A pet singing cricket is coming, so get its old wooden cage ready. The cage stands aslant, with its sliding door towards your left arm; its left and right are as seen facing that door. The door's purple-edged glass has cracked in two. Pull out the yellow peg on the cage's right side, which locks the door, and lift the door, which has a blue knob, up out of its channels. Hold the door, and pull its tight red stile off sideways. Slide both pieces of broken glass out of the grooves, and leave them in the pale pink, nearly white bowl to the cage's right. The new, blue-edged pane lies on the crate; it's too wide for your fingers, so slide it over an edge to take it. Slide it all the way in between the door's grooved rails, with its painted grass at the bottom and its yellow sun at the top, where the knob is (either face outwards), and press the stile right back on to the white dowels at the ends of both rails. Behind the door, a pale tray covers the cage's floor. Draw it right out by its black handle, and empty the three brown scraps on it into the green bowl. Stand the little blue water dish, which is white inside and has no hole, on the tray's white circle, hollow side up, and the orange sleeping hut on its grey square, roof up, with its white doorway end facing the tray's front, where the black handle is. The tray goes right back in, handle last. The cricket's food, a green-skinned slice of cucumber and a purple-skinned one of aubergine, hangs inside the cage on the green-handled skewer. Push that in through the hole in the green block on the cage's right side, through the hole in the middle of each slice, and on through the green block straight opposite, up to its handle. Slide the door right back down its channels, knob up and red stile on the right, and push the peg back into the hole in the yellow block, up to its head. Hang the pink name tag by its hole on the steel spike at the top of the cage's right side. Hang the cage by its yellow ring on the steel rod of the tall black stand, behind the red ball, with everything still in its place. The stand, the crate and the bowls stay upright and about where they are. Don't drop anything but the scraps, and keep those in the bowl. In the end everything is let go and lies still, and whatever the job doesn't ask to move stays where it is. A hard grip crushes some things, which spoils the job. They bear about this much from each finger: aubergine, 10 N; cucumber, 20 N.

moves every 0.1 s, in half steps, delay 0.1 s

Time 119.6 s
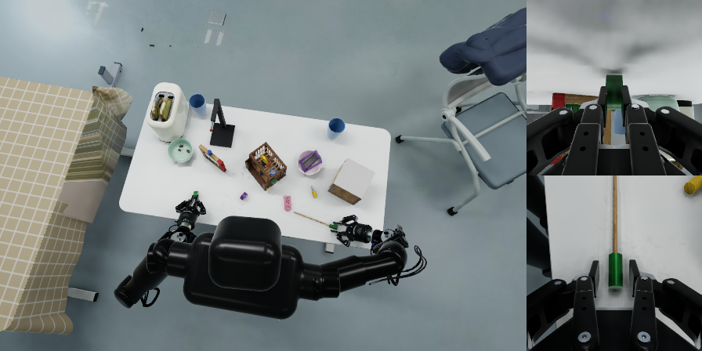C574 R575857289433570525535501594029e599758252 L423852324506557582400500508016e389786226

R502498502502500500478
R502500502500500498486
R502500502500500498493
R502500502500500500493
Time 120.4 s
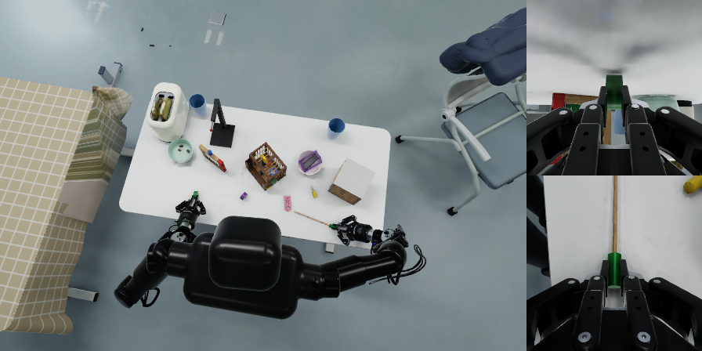C574 R576857290433570525535500594014e600756251 L423852324506557582400500508016e389785226

hold
R500474500 L502476500
R498448500 L504454501
R479438507501518504490 L530454507505510495500
R457440510502532508490 L556466510510518491500
R423448505498542509490 L583474514514526489500e507512511
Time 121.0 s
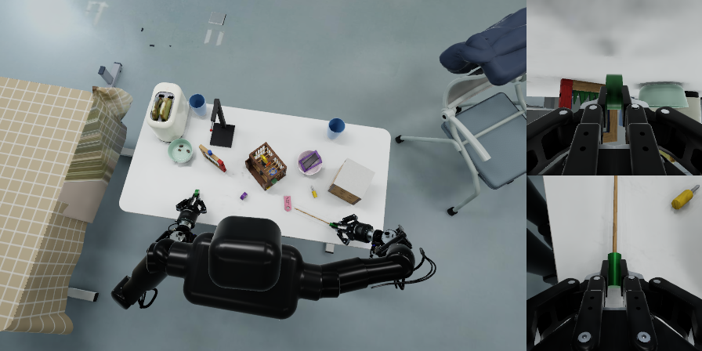C574 R571846290435569532545501589014e602747246 L429844324513554583401503514016e388785227

R406456509497552505490 L603478520516532488500e509522523
R393456508498546502490 L607482521516534488500
R394458504498540498490 L608480523516536488500
R413466507502528498490 L606480523516538490500
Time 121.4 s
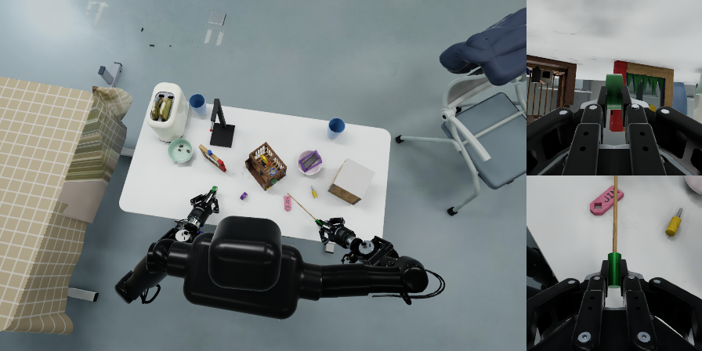C574 R553839293451571552574501568014e603739239 L450841327538543582408508538016e389788232

R428472506502516498490 L606478523517538492500
R453486517502508498490 L606478523517538494500
R462492523 L608478523517540494500
R484498518 L601478522518538496500
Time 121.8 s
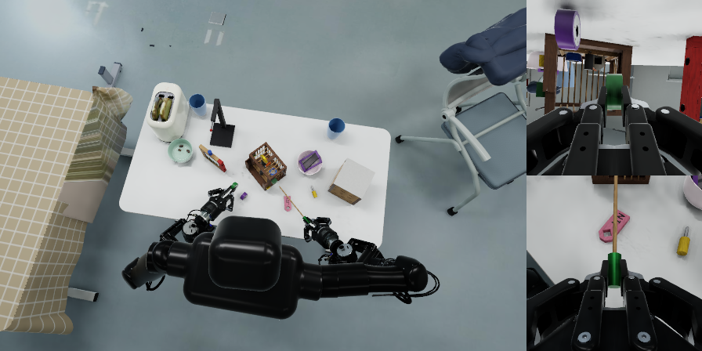C574 R542836296457571556578499562014e603741240 L472837330562533571423507564016e391794244

R492496508 L596478523516536498500
L574484518512526497500
L551486515510518498500
L526494506504510501500
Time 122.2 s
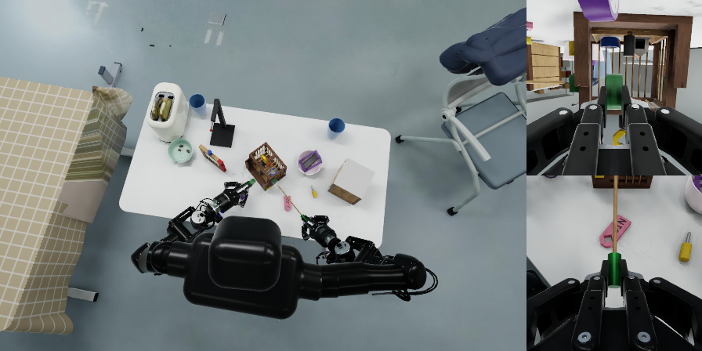C574 R542836296456571556578500562014e603742241 L487835333576526560438501578016e395797255

L509494504
hold
hold
hold
